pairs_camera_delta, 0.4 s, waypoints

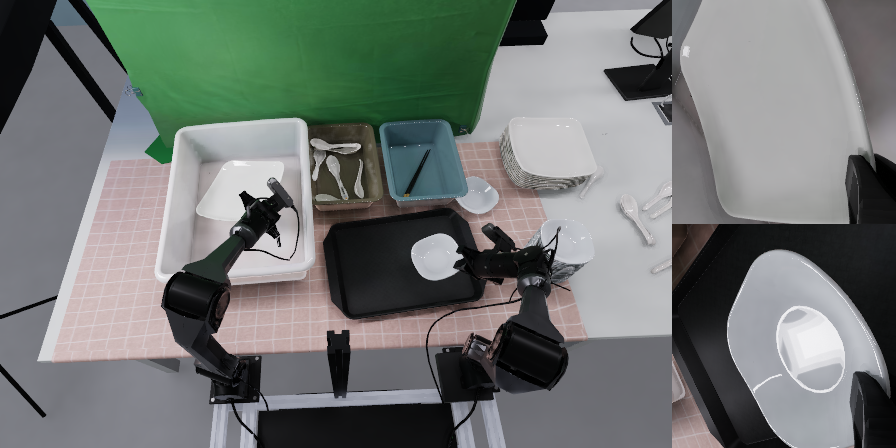R 318 106 1008, -41 10 91, 76 58 28, 4. L -212 -26 1080, -23 -3 97, 60 78 17, 3. Camera 1055, -1 -48 -87

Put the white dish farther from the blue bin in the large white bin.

R: position x=-50 y=-31 z=-24 rotation rx=+2.9 ry=-3.8 rz=-5.8 grip=-4 | L: position x=-4 y=+31 z=+45 rotation rx=-1.6 ry=-1.2 rz=+0.2 grip=+15
